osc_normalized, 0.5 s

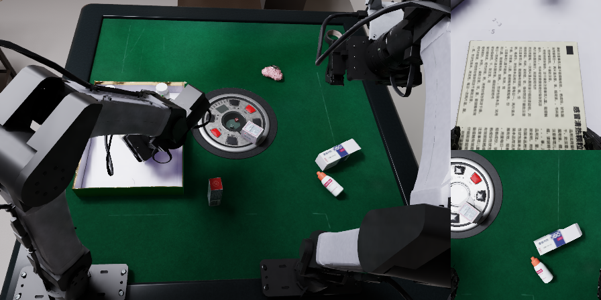R 277 -278 300, 46 -1 -89, -1 -100 0, 94. L 322 125 39, 48 43 -76, 68 -73 1, 64. Camera -121 -1 704, 52 -9 -85, -5 -100 7

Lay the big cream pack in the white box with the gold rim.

[0.000, 0.000, 0.000, 0.000, 0.000, 0.000, -1.00, 0.002, 0.002, 0.000, 0.005, 0.001, 0.004, -0.32]
